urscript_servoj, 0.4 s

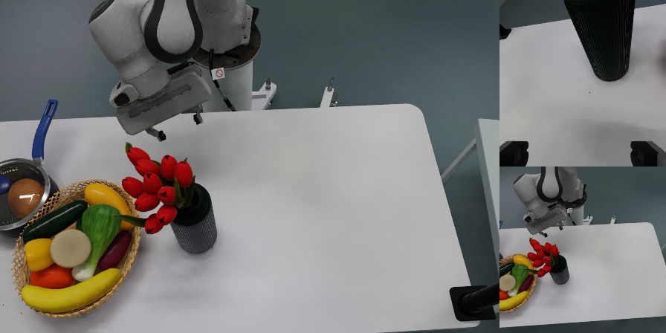R joints 29 -3 -24 -150 61 149 -33, 447 72 178, 21 49 -85, 54 -78 -31, 78. Camera 894 368 967, -45 -13 -88, -30 96 1
servoj([0.5017, -0.0559, -0.4105, -2.6209, 1.0657, 2.6014, -0.5844])
rq_move(1)

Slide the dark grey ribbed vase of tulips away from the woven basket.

servoj([0.5382, 0.1065, -0.3707, -2.5391, 1.6343, 2.6893, -1.1155])
